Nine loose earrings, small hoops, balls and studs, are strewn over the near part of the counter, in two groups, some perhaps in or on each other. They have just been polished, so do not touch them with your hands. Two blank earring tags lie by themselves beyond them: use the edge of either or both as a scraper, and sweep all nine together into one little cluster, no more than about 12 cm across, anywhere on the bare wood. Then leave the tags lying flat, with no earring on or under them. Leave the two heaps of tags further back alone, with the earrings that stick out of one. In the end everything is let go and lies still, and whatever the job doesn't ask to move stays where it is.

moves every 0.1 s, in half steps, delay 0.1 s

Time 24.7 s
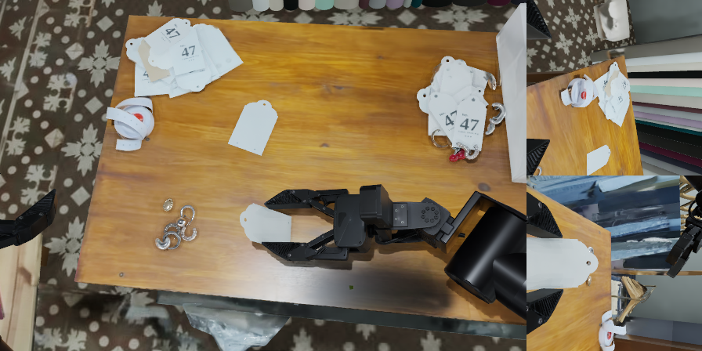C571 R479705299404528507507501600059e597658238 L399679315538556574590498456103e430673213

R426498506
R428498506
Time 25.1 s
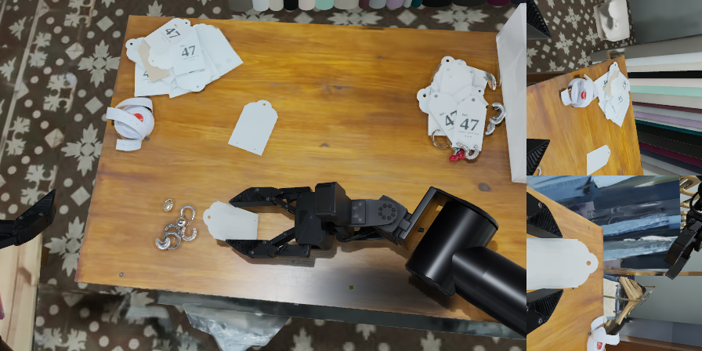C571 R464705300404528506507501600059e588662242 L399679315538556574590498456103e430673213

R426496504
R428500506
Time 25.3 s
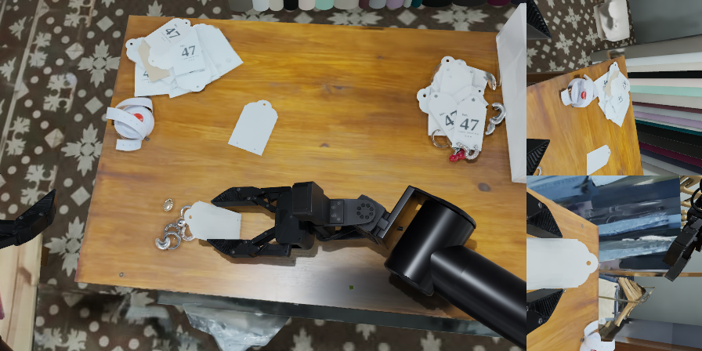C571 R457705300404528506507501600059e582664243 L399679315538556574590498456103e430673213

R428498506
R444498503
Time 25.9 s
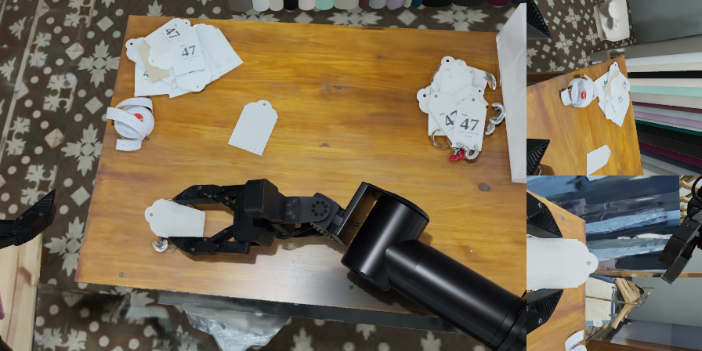C571 R443705301404527506507501600059e571665246 L399679315538556574590498456103e430673213

R518480499
R555456513502506500490
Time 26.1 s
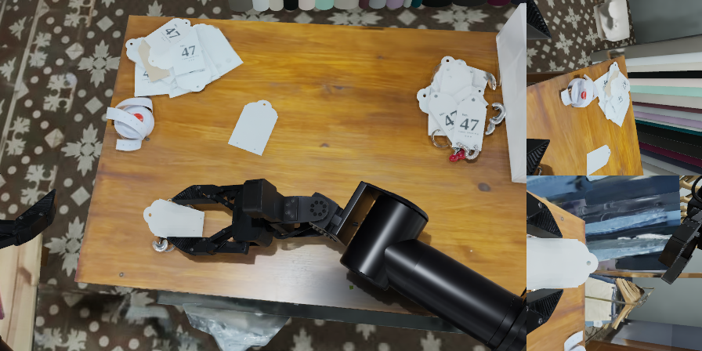C571 R443704301404527506507501600059e572665246 L399679315538556574590498456103e430673213

R581440527502516500490e587480486
R591432546500520500490
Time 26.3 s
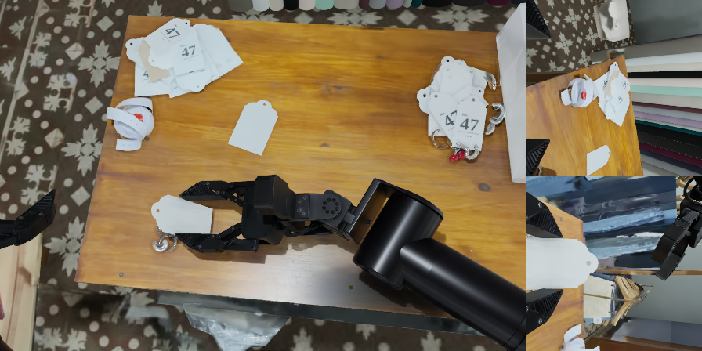C571 R449699303404528509510501599059e578664245 L399679315538556574590498456103e430673213

R583432551500518500490
R581428562502520500490
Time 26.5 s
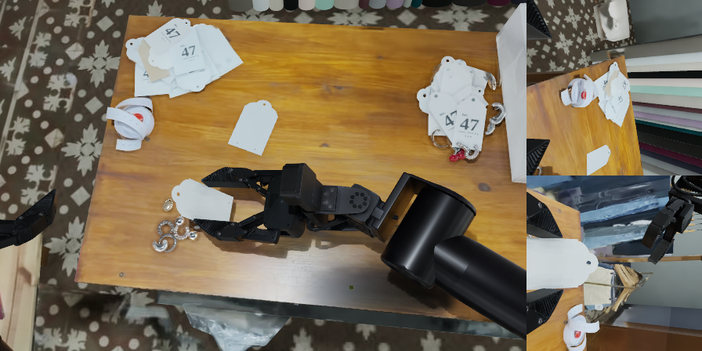C571 R458692307405528516517501599059e586661244 L399679315538556574590498456103e430673213

R581430564502520500490
R581430564502520500490
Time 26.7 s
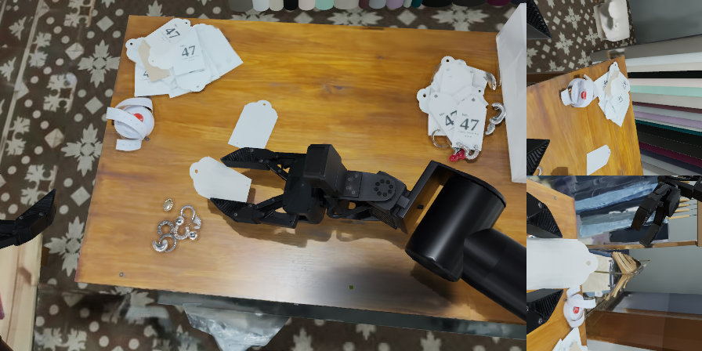C571 R466685314407528522524501597059e592659244 L399679315538556574590498456103e430673213

R582430566502520500490
R549454541502512500490e521490493
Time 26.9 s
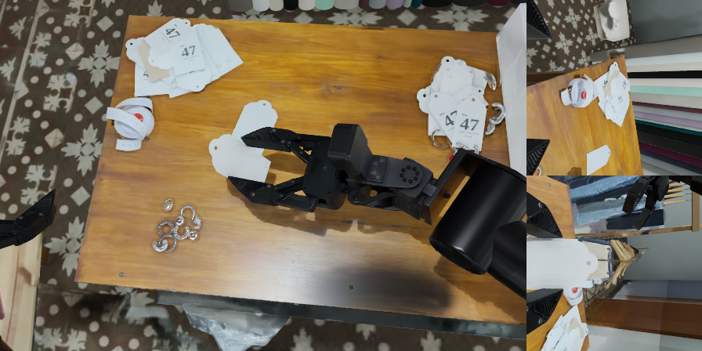C571 R474679320408528529530502595059e596656243 L399679315538556574590498456103e430673213

R517482516e503502493
hold
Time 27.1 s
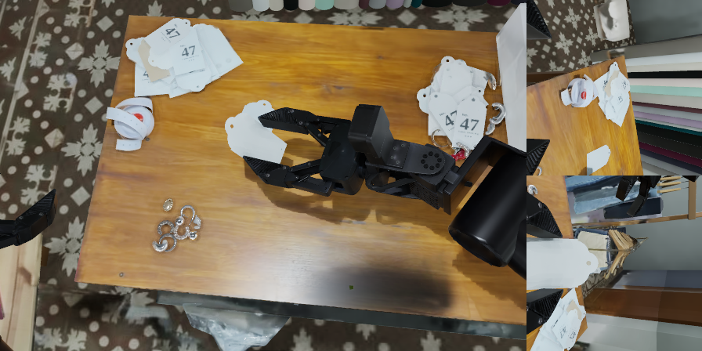C571 R478675324410528533534500594059e599655243 L399679315538556574590498456103e430673213

hold
hold
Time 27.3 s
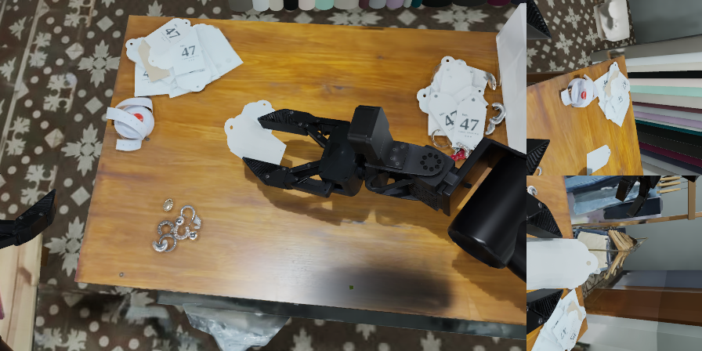C571 R478675323410528532534501594059e598655242 L399679315538556574590498456103e430673213

hold
R501520496496500487490
R503542491489500471490
R501544492489500467490
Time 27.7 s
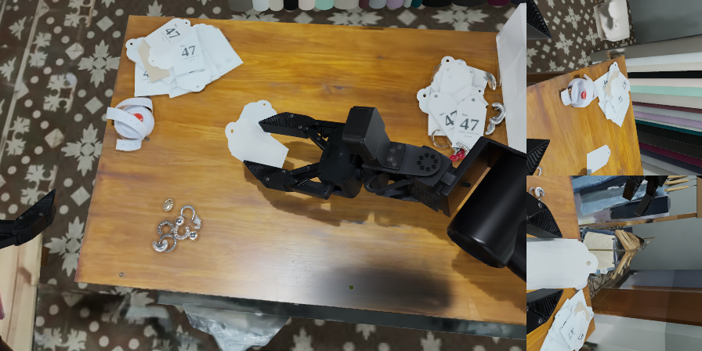C571 R479679323412535532534501594059e598655244 L399679315538556574590498456103e430673213

R499542492491500467490
R498544490489500467490
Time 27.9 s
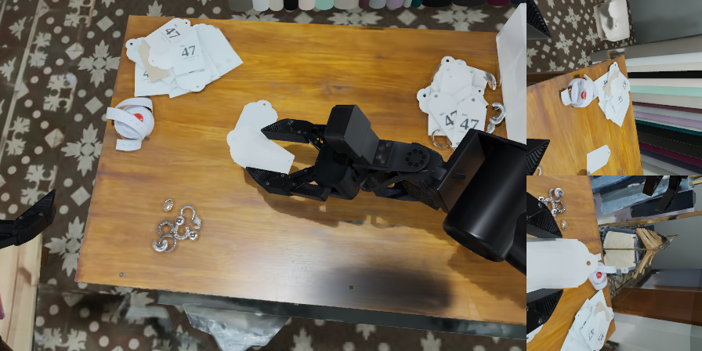C571 R479684322417547530535501594059e597653247 L399679315538556574590498456103e430673213

R498542490489500469490
R499542492491500469490
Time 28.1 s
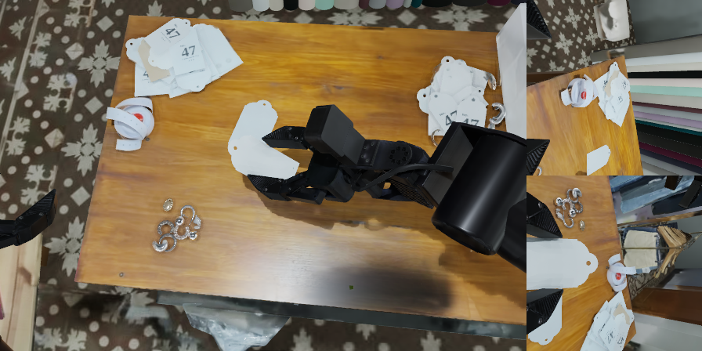C571 R480690321424558528536502593059e595652252 L399679315538556574590498456103e430673213

R499544492489500467490
R499544492489500467490
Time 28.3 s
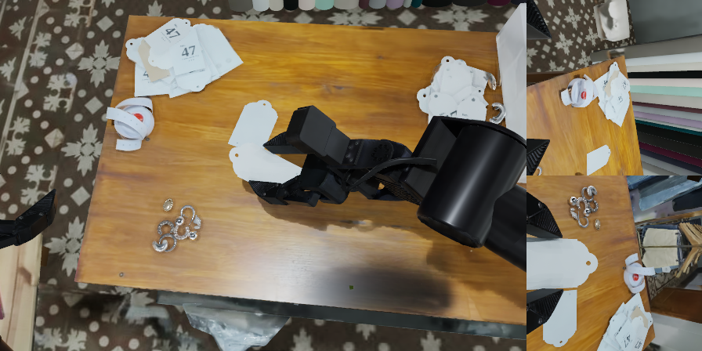C571 R480695319431568526536501593059e591652256 L399679315538556574590498456103e430673213

R499544494489500467490
R499548492489500467490
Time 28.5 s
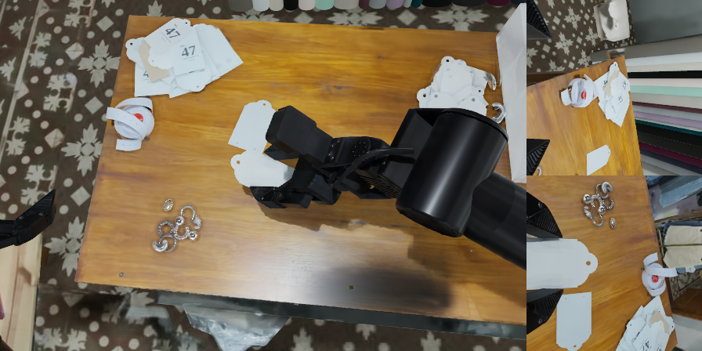C571 R481700318440577523537501593059e585651261 L399679315538556574590498456103e430673213

R499546492489500467490
R499544492489500467490
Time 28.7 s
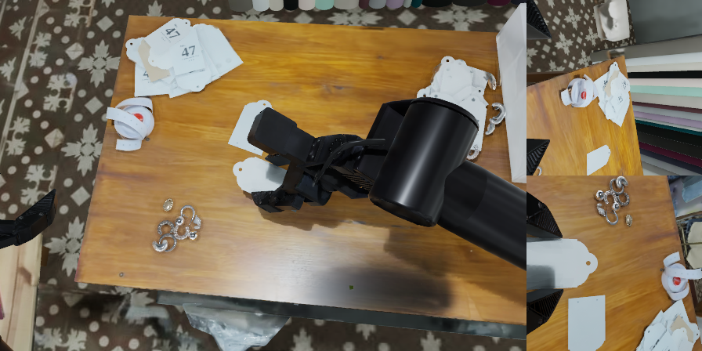C571 R481705317450584519537501593059e578650265 L399679315538556574590498456103e430673213

R499538496491500471490
R500528498493500479490
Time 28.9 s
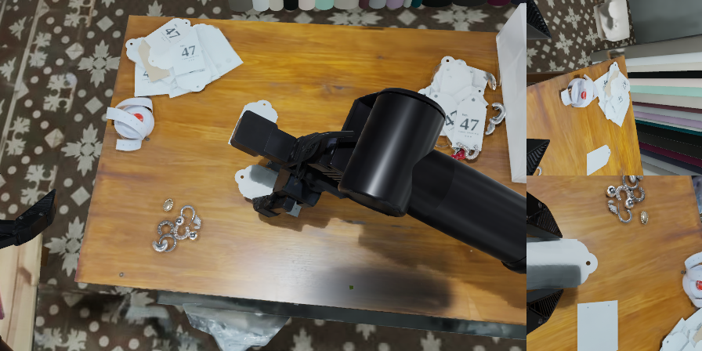C571 R481710316459590516537501593059e572649268 L399679315538556574590498456103e430673213

R500524500496500488490e483478523
R500522502e503480516
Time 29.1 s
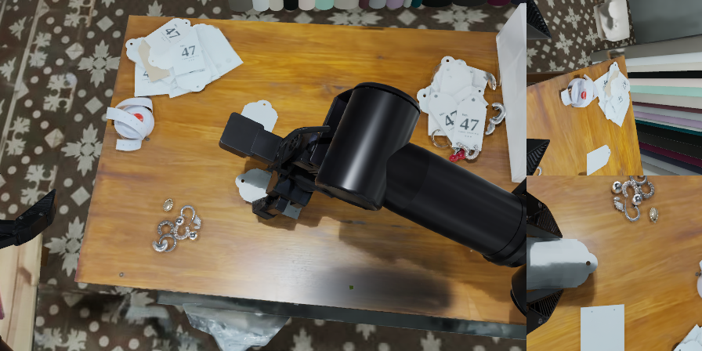C571 R481712315465593513537501593059e567647271 L399679315538556574590498456103e430673213

R508520509
R509518505
